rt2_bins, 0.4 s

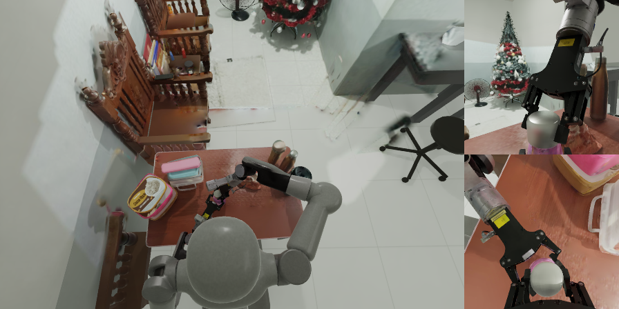R 345 40 187, -19 57 -80, 95 32 0, 42. L 341 45 136, 83 -55 0, -55 -83 0, 53. Camera 75 -38 1291, 41 -1 -91, -6 -100 -2

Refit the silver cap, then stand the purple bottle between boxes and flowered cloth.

0 127 128 129 129 127 83 255 128 128 128 128 128 128 207
